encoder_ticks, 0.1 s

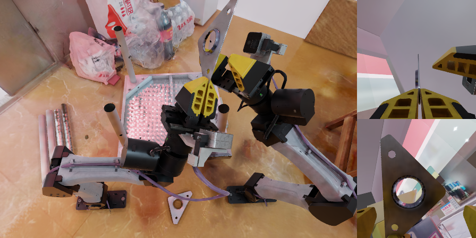R joints 43 60 72 37 -26 73, 142 -83 640, 13 72 68, 78 35 -52, 94. L joints -91 91 87 69 -32 97, 80 -50 636, 52 -36 78, 9 -88 -47, 2. Camera -145 4 900, 51 -2 -86, -4 -100 0
2532,2729,2872,2470,1752,2874,94,1013,3080,3043,2829,1688,3151,2

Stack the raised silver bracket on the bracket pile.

2541,2724,2882,2459,1772,2863,94,1013,3075,3042,2830,1686,3154,0
